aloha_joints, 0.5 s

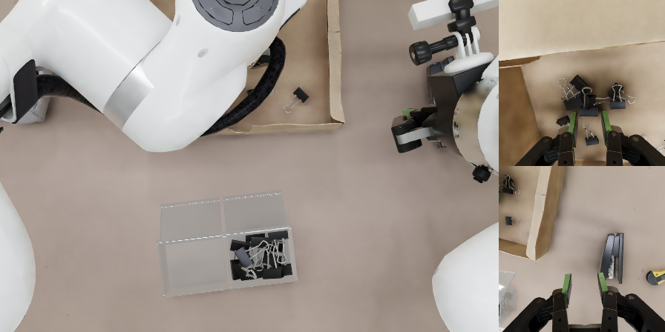R joints 22 -16 2 -144 -1 138 8, 441 -216 129, 16 6 -98, 33 -94 0, 36. L joints -38 26 0 -103 7 127 -39, 518 26 18, 3 8 -100, -1 -100 -8, 36. Camera 362 -8 805, 3 -1 -100, 0 -100 1
[-0.664, 0.448, 0.005, -1.794, 0.124, 2.224, -0.676, 0.44, 0.390, -0.280, 0.032, -2.507, -0.017, 2.416, 0.134, 0.44]

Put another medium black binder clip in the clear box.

[-0.664, 0.448, 0.005, -1.794, 0.124, 2.224, -0.676, 0.00, 0.390, -0.280, 0.032, -2.507, -0.017, 2.416, 0.134, 0.43]
